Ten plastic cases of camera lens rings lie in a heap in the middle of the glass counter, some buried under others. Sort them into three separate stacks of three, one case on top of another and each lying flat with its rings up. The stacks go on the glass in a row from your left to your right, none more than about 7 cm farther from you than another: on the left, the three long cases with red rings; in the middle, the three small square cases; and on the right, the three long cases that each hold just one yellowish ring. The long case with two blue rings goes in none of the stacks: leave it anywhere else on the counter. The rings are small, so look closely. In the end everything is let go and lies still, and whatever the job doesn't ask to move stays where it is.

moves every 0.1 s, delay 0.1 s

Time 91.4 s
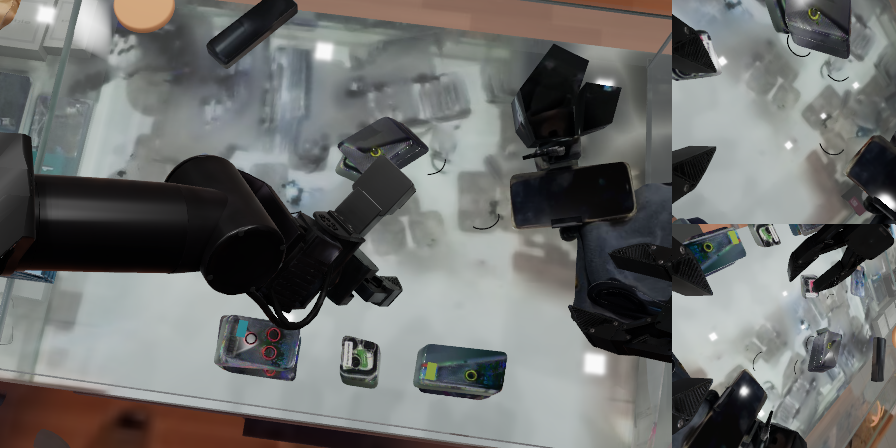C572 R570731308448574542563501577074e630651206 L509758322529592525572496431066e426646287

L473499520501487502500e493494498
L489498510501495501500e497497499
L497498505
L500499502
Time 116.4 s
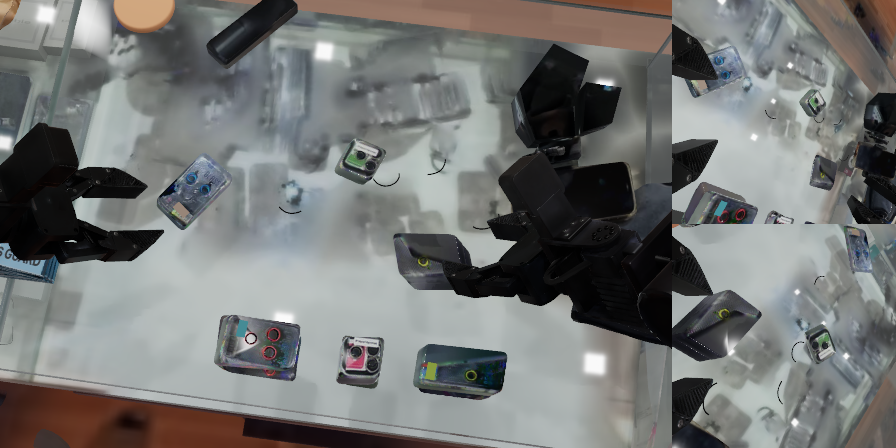C572 R538750324458584534574510566074e613651248 L447733328561575526539500408055e372651241

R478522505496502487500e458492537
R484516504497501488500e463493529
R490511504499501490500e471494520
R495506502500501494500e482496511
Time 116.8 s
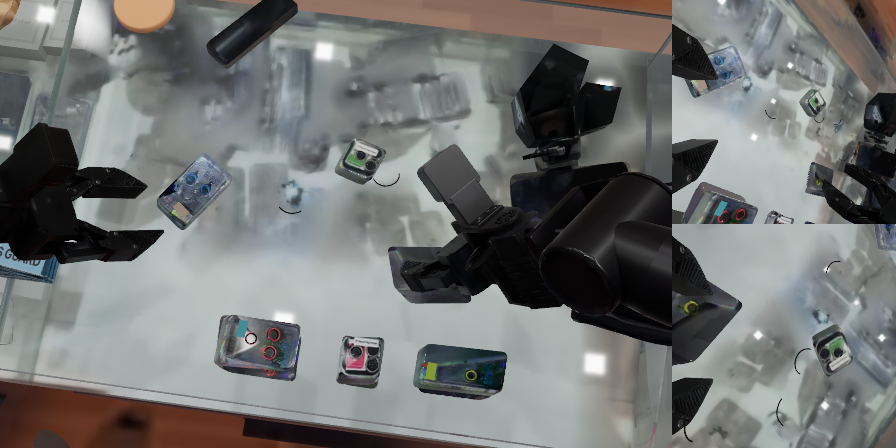C572 R529758326474592530578501563074e597648262 L447733328561575526539500408055e372651241

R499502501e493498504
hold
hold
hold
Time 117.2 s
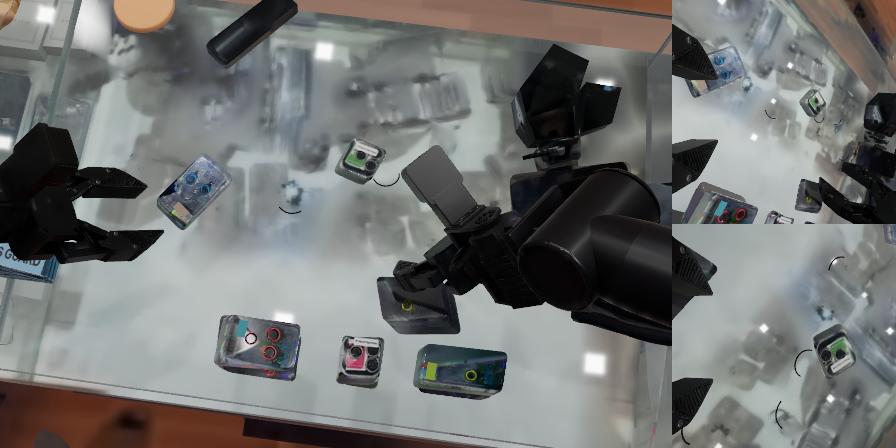C572 R529759326478593531578498562074e594647265 L447733328561575526539500408055e372651241

hold
R498500494500500500529
R496501487499500500529
R494501481498499501522
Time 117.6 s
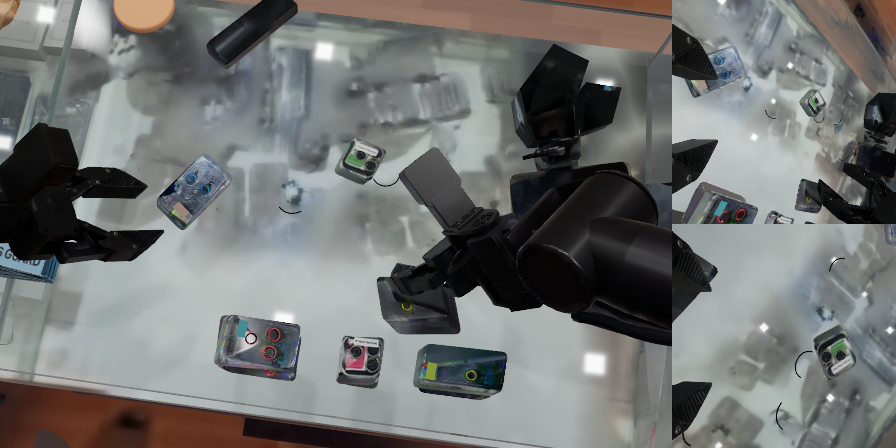C572 R528759325478593531578498562087e594647264 L447733328561575526539500408055e372651241

R494500481499499501509
R494500483
R495500486
R496500488499500501500
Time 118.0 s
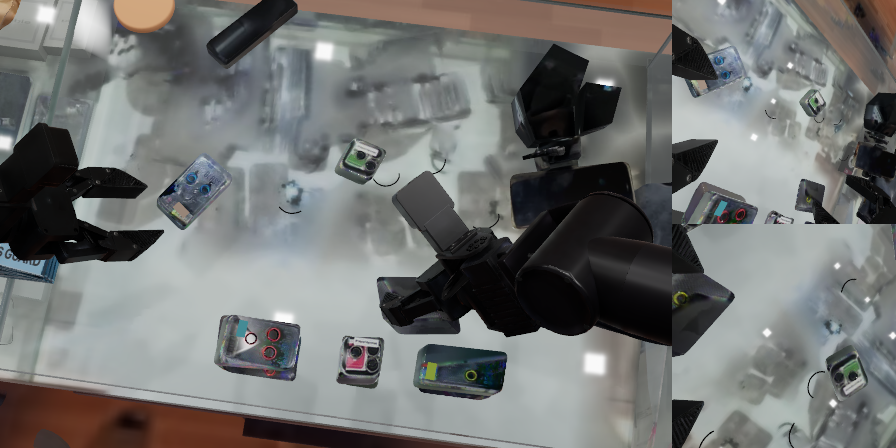C572 R526760318478593529578499563103e596647263 L447733328561575526539500408055e372651241

R497500492
R498500494
R498500494
R497500494
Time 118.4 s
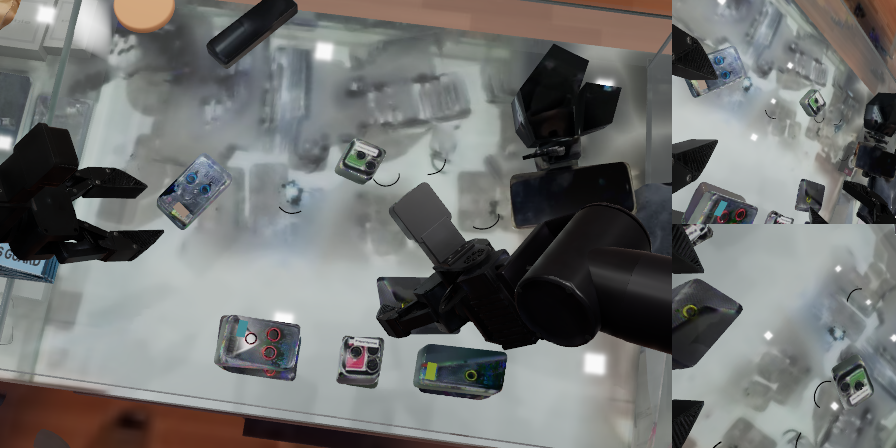C572 R525760315477593529578500563103e597648263 L447733328561575526539500408055e372651241

R497500494
R498500494499500501500
R498500495
R498500497
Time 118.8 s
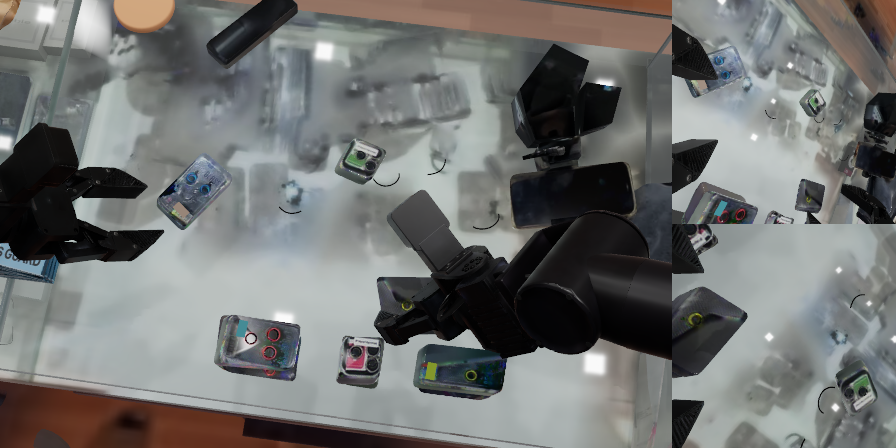C572 R524760313477593528578500563103e597648262 L447733328561575526539500408055e372651241

R499500498
hold
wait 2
R499506500
R499513500501500500500
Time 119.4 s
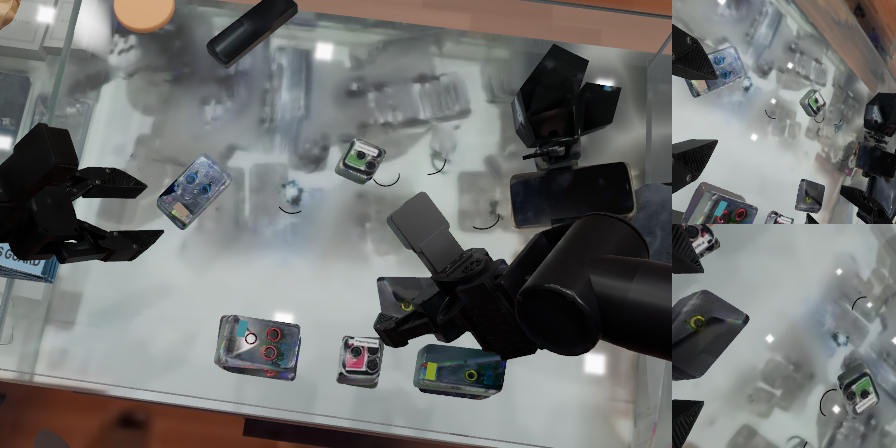C572 R524760312477593528578501563103e598648262 L447733328561575526539500408055e372651241

R499521499
R500525497501500500500
R500520497
R500514496
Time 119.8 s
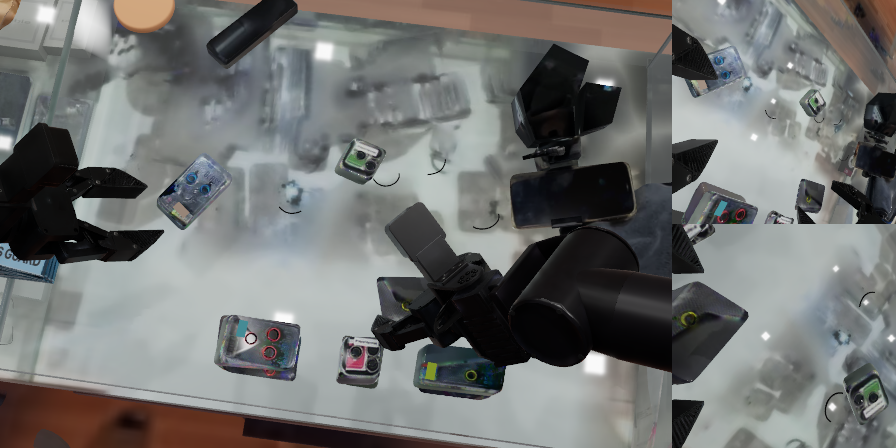C572 R524767313476592530578499563103e597652263 L447733328561575526539500408055e372651241

R500506499499500500494
R500503499499500500494
R500501499500500500488
R499501499500499500488
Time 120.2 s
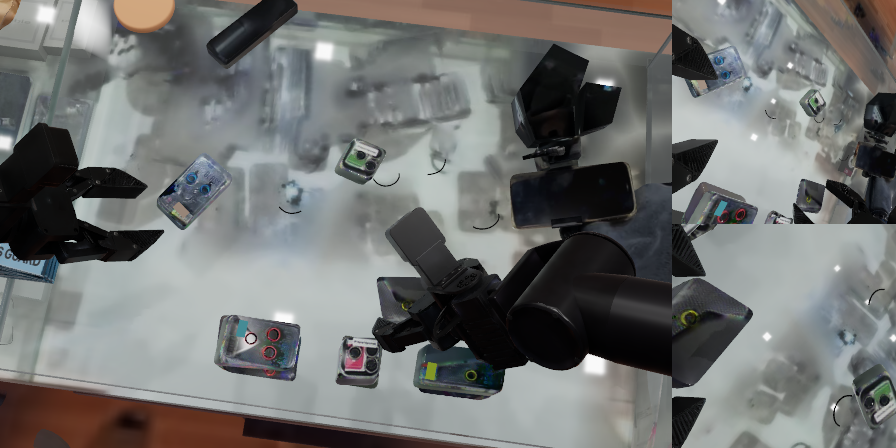C572 R524769313476592530578500562098e596654263 L447733328561575526539500408055e372651241

R500501499500499500488
R500501499499500500488
R501501499499500500488
R501501499500500500494
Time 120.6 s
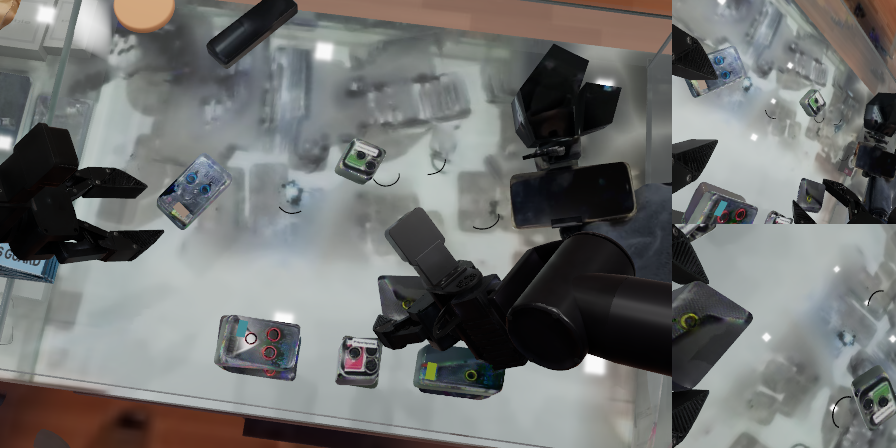C572 R524769313476592530578500562090e596654263 L447733328561575526539500408055e372651241

R501502499500500499494
R501496498500500499494
R500490498499500500504
R500479500
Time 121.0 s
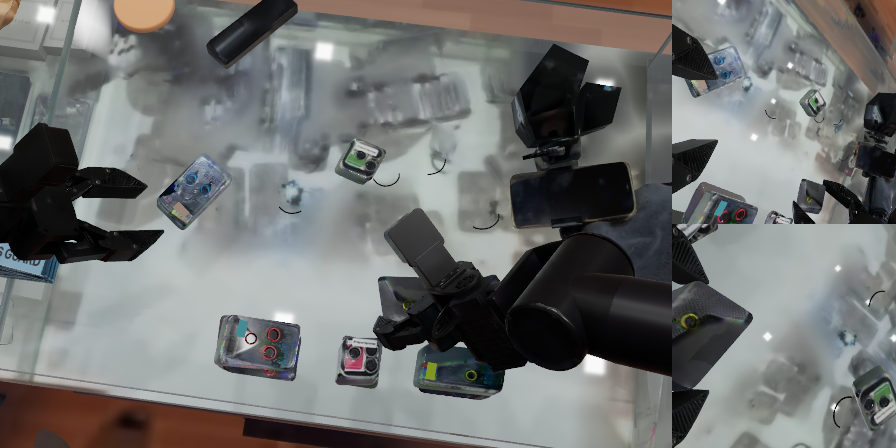C572 R524768312477593530578500562090e596653263 L447733328561575526539500408055e372651241

R500469502
R500473503
R500480503
R501491501
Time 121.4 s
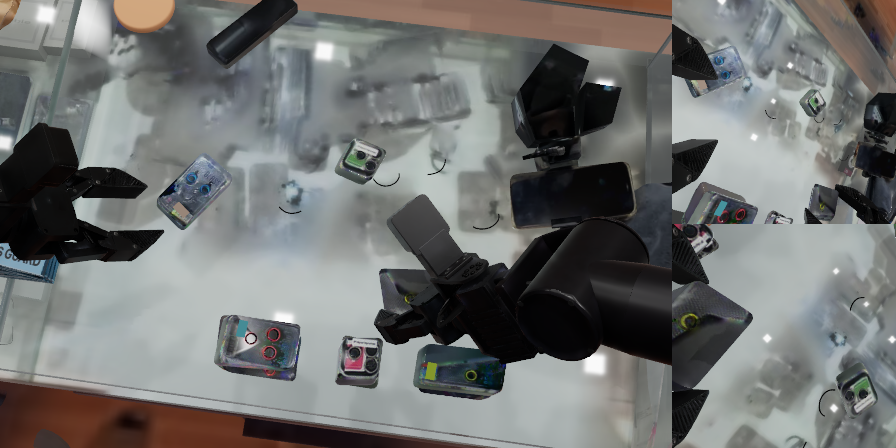C572 R524759312476593529578501562090e598648262 L447733328561575526539500408055e372651241

R500496501
hold
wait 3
R503498495
R506496490501501500500
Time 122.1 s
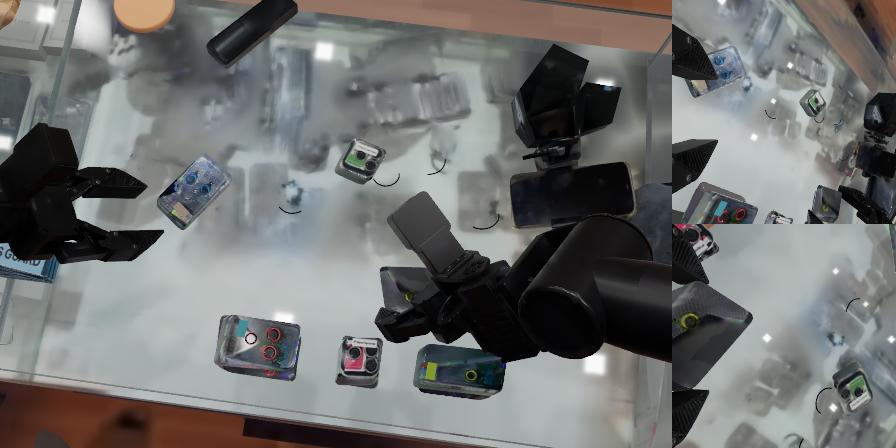C572 R524757312476593529578500562090e599647261 L447733328561575526539500408055e372651241

R512494480501503500500
R516495472500504500500
R512497478499503501500
R512502478500503501500
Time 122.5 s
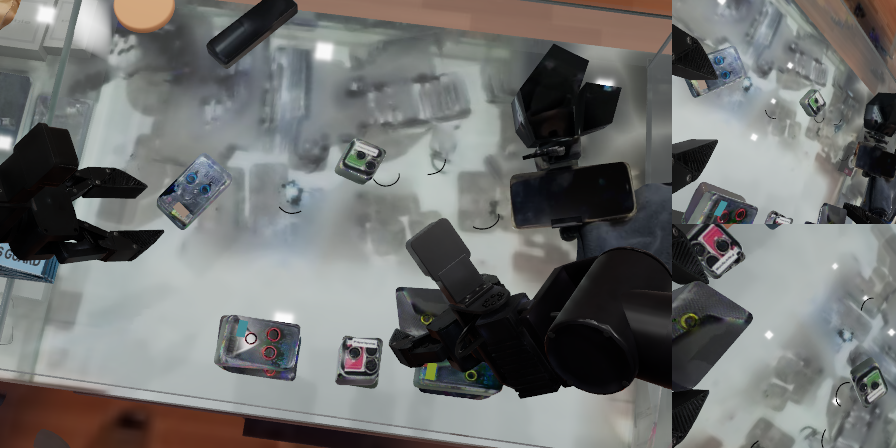C572 R529755304478592531581500559090e606647255 L447733328561575526539500408055e372651241

R515506473501504500500
R514508472499503500500
R509510479499502501500
R508513484500503501500
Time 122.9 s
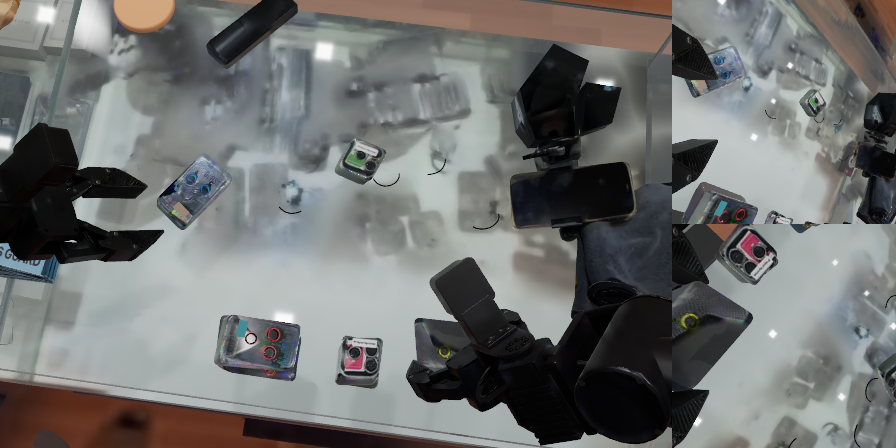C572 R534757295478592533583500556090e612648249 L447733328561575526539500408055e372651241

R506513487
R502509493
R500504499500500500514
R500502499500500500513
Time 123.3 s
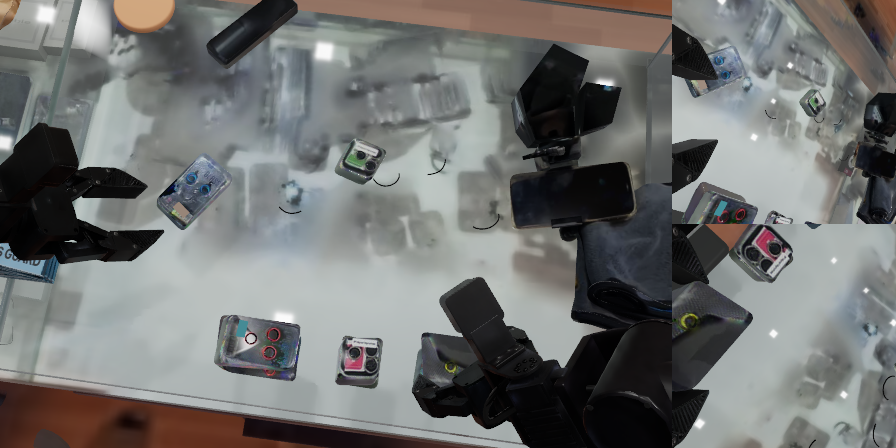C572 R536760292479592533584500554090e614651247 L447733328561575526539500408055e372651241

R500501500500500500511
R500501500500500500505
hold
hold
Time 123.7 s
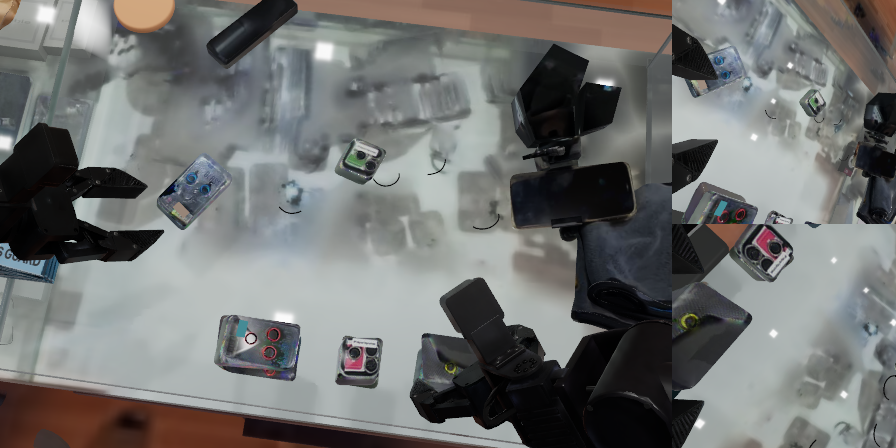C572 R536760292479592533584500554103e614651246 L447733328561575526539500408055e372651241

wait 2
R500490499
R500478499
R500472502501500500494
R500472504501500500494
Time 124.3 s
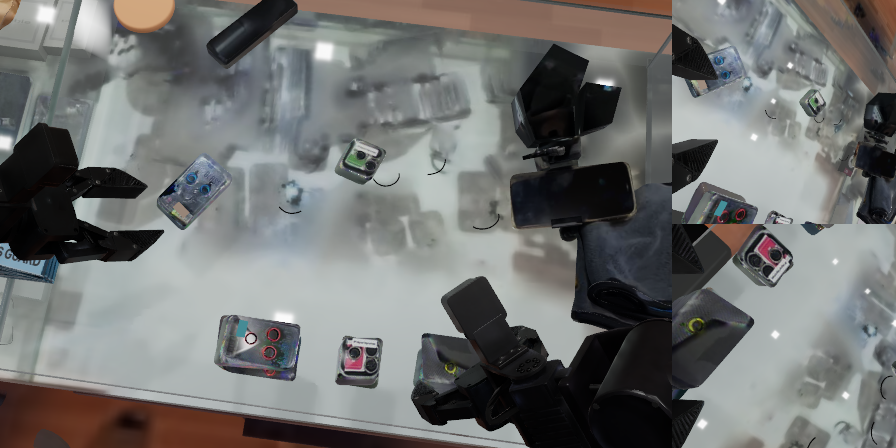C572 R536756291479592532584501554102e615649246 L447733328561575526539500408055e372651241

R500483503501500500488
R500492503501500500488
R500498500500500500488
R500499500500500500488
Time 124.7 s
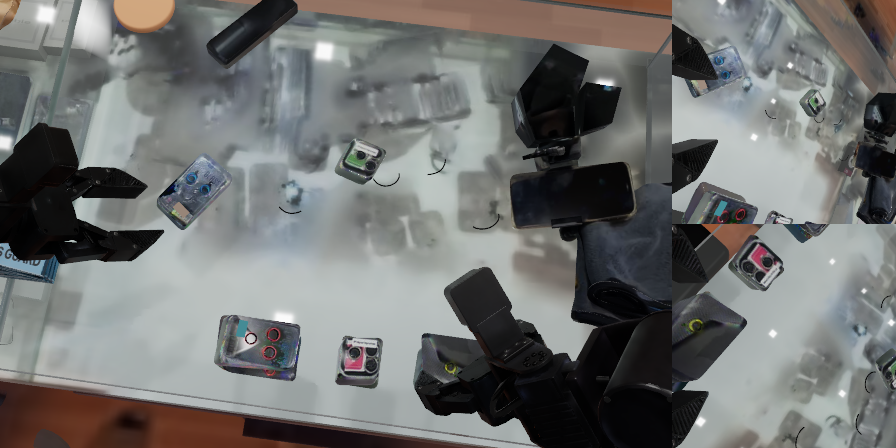C572 R536750291479592533584500554090e616646244 L447733328561575526539500408055e372651241

R500499500500500500488
R500499500500500500488
R500499500500500500489
R500500501500500500493
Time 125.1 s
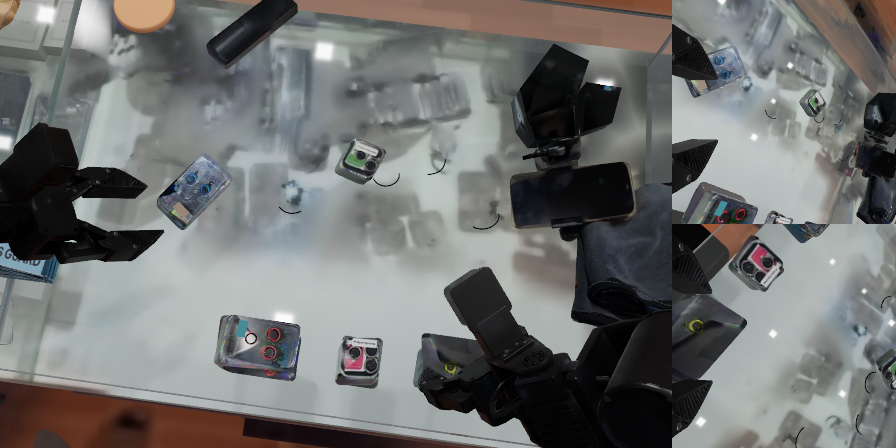C572 R536750291479592533584500554075e616646244 L447733328561575526539500408055e372651241

R500500501
hold
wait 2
R499500503e499500501
R497501512502499501500e497501504
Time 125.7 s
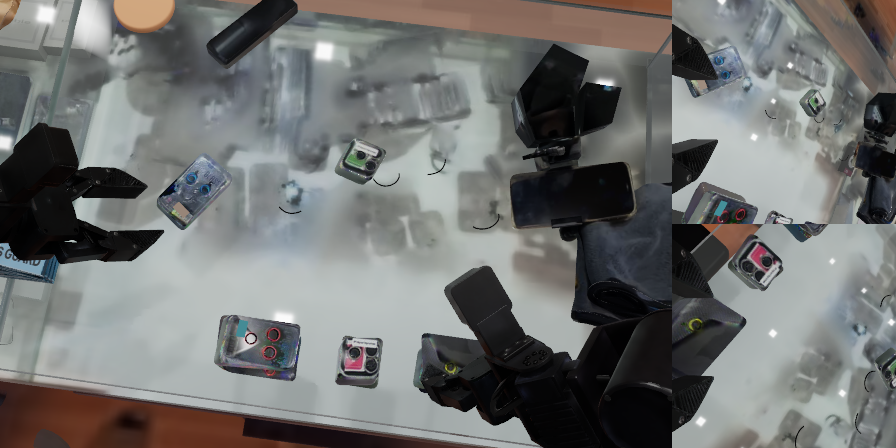C572 R536750292479592533584500554070e616646245 L447733328561575526539500408055e372651241

R494502525504497502500e494503508
R491504536505497503500e490505512
R487503546506496504500e487506516
R484503554507494505500e484508519
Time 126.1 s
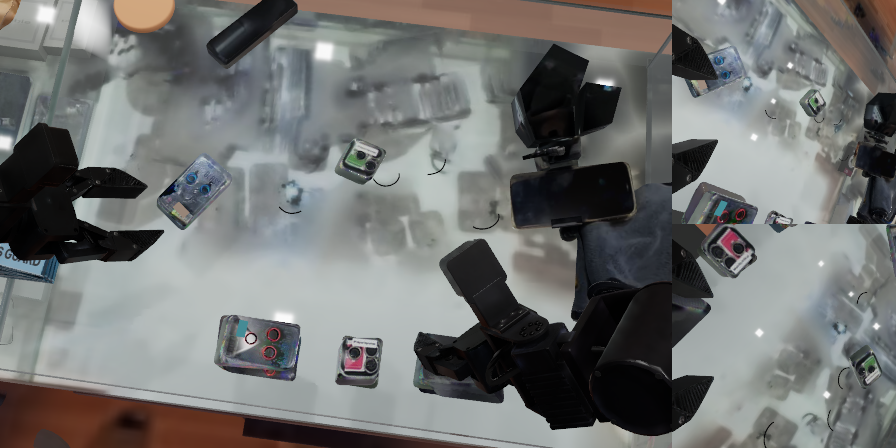C572 R533751304474589537582500557070e613647248 L447733328561575526539500408055e372651241

R481501559507493505500e481511520
R479500561507492505500e478513521
R476499561508491506500e475514521
R476499558508491505500e473516521
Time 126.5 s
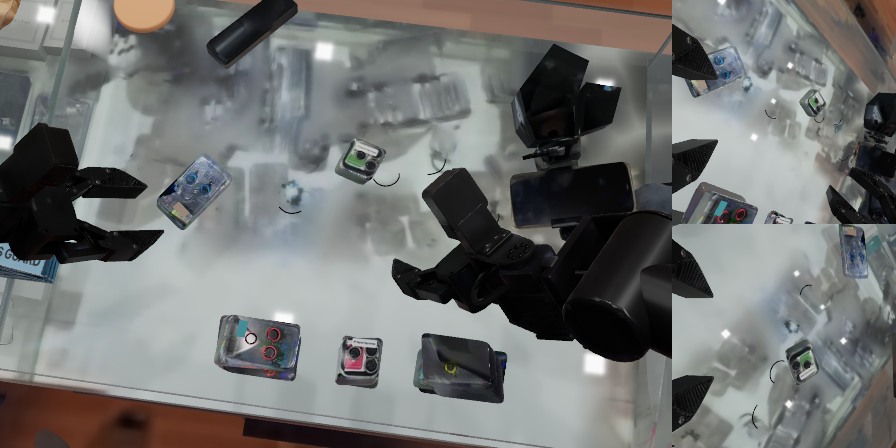C572 R524750328462582543574499567070e605651256 L447733328561575526539500408055e372651241

R476500553506490504500e471518520
R475500548505489504500e469519518
R477502542504490503500e469520516
R480504534503490502500e469520513
